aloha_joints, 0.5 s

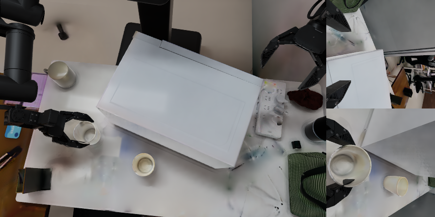R joints -31 -31 30 -73 3 3 81, 478 -117 86, -8 71 -70, 99 12 1, 79. L joints 43 30 82 -150 40 67 -60, 271 432 350, 75 -31 -58, -40 -92 -2, 108. Camera 561 173 915, -27 -5 -96, -20 98 0
[0.742, 0.525, 1.440, -2.610, 0.700, 1.162, -1.054, 1.00, -0.548, -0.549, 0.520, -1.281, 0.061, 0.058, 1.414, 0.73]

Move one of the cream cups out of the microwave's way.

[0.742, 0.525, 1.440, -2.610, 0.700, 1.162, -1.054, 1.00, -0.338, -0.707, 0.356, -1.332, -0.011, -0.030, 1.381, 0.56]
